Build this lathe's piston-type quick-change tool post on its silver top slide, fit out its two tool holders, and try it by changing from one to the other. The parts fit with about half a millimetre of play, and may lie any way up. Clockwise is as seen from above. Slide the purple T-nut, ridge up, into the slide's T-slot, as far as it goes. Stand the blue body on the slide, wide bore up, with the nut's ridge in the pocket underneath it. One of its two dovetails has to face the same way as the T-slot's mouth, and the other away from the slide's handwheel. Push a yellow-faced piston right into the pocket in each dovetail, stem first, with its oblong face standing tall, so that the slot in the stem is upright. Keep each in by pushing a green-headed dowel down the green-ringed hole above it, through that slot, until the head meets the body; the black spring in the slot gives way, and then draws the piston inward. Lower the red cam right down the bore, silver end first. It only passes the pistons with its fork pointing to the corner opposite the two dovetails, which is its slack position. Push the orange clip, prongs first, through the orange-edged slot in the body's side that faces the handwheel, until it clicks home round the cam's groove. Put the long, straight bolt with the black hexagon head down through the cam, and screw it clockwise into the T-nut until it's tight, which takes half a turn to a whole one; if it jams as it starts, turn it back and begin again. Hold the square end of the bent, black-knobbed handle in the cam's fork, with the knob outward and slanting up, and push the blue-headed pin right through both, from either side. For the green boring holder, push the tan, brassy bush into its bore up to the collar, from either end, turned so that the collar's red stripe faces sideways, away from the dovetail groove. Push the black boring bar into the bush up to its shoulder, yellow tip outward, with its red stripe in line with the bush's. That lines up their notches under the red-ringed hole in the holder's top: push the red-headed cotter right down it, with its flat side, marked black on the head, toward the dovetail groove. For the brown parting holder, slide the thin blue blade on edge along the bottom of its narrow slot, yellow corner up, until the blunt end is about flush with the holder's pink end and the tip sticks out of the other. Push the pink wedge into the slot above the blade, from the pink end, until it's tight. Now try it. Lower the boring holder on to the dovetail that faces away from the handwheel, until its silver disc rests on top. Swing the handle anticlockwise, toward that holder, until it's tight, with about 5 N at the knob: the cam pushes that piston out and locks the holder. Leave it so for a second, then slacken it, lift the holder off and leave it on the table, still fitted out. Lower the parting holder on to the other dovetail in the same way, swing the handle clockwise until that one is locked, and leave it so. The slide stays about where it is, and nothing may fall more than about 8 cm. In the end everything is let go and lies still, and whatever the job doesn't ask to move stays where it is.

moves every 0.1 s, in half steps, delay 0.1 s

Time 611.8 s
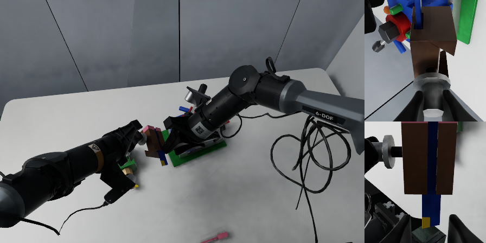C556 R496635313433571476568571521030 L476633322544561566435572476017

hold
hold
R508518483511490495515 L482508518500498502490
R515534466521478493515 L461516533500494502490
R522546456530468490508 L445522547502494500490
R522550453536464491500 L441520551504494501490
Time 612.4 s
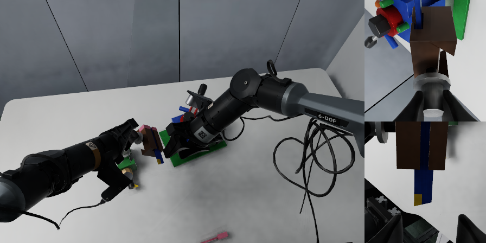C556 R498637309437573475568568528043 L472636324542562566435571474017

R526548457536464491500 L463508537504496499490
R528546457536464491500 L485498522
R530544460535462493500 L499492510
R530544460535462493500 L503492506
R531542462533460492500 L503494506
